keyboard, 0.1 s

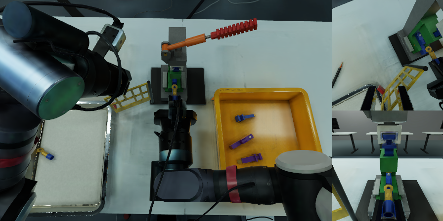R 29 513 187, 1 17 99, 100 0 -1, 15. L -122 409 209, 19 89 41, 91 0 -42, 31. Camera 612, 1 96 29, 100 -1 0

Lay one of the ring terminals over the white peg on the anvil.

R> r1 w5 x15
